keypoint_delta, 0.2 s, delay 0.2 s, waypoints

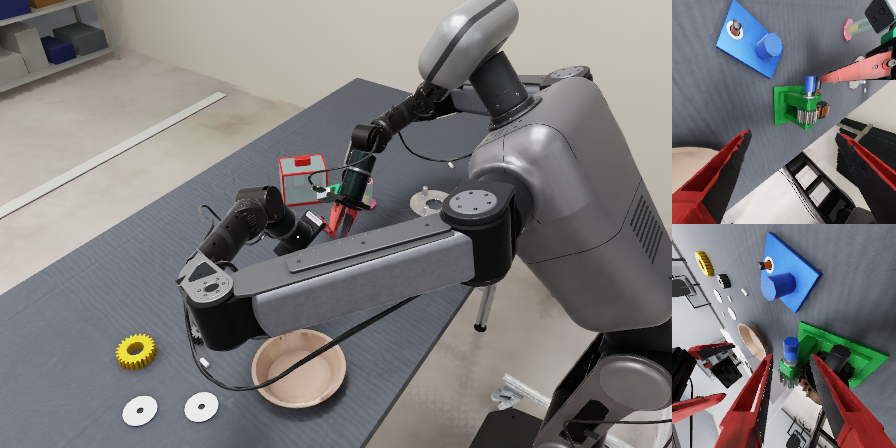R 9 791 957, -32 74 -59, 60 64 48, 41. L -42 744 835, 38 83 41, 65 -56 52, 90. Camera 906, 0 63 78, 100 0 0

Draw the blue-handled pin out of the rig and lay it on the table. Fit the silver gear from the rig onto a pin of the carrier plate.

R500500500498498497503503502 L538554543536468481551492493
